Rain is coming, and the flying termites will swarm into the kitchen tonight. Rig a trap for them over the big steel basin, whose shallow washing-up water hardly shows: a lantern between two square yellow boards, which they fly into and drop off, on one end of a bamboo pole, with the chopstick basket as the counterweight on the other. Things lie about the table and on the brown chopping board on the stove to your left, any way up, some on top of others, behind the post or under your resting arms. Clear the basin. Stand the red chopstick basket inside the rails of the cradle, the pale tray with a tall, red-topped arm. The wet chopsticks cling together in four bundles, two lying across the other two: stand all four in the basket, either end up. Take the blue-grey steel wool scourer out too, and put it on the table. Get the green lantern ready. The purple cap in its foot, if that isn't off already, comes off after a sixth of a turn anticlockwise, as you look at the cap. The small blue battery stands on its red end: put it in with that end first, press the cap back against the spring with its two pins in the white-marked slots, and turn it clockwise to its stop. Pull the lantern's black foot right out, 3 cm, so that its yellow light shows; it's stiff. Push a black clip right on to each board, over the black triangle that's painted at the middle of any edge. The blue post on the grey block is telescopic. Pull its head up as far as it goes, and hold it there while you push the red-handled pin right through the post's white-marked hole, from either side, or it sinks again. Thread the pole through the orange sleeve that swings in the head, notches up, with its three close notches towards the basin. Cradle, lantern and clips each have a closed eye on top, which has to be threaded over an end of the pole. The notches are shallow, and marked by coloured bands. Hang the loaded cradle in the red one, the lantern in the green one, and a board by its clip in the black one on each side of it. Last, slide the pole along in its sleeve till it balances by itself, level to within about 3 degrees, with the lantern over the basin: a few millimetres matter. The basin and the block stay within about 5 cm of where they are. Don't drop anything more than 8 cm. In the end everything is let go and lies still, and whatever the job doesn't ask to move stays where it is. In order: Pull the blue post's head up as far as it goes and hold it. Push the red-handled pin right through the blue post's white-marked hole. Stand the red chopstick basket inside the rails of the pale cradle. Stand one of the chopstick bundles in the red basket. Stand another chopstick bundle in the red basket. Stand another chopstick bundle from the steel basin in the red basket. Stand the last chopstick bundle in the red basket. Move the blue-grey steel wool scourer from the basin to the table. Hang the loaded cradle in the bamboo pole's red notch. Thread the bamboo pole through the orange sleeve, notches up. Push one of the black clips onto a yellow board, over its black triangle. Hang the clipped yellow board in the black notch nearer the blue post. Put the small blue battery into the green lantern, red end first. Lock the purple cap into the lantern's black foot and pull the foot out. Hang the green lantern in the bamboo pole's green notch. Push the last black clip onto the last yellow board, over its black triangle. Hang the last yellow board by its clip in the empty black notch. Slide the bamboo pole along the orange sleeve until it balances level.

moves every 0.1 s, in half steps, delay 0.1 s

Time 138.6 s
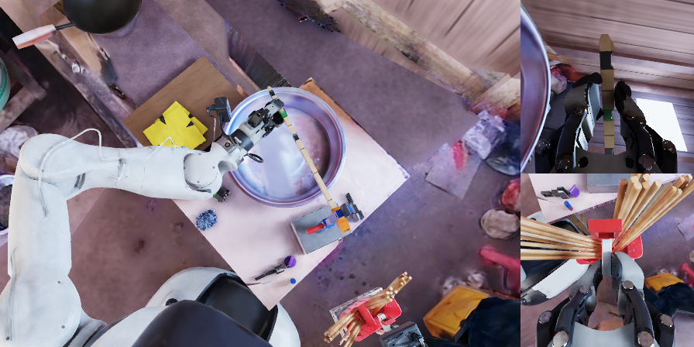C577 R568731219475577559592500540011e565646114 L515731348570506571494401514015e403687297

L509498483
L507500489
L505500493
L502500496
L502502496
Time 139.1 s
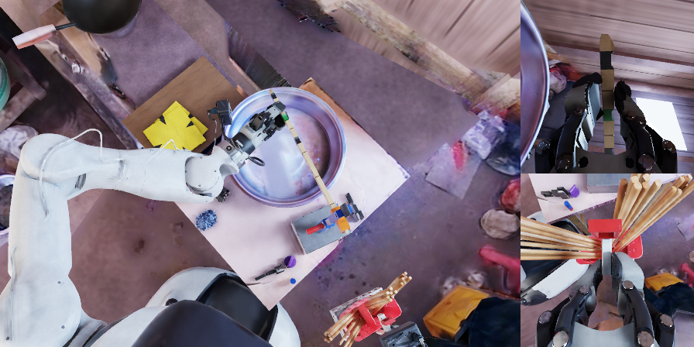C577 R568731219475577559592500540011e565646114 L516731346570506571494401514015e403687297

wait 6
L506498490
L510496481
L516494468501502502490
L518492462
L518490462503500501490
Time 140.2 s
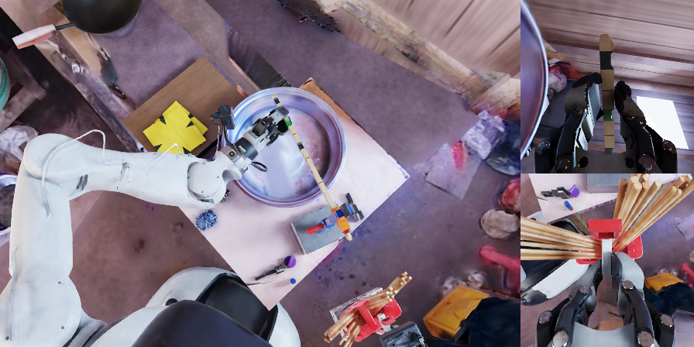C577 R568731219475577559592500540011e565646114 L518729341570505571494401513014e404687297

L515490466
L514492471
L507494484
L506492490503502501490
L506492490
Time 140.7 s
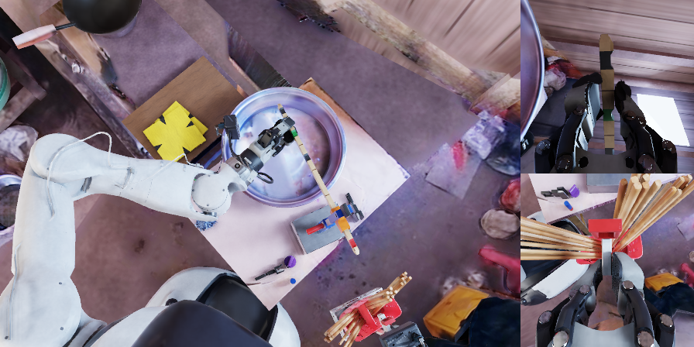C577 R568731219475577559592500540011e565646114 L521727335570504571494401511015e406688297

L505494485
L507494484501500502490
L507492484
L507492484504500502490e501508497
L504496491e498508497
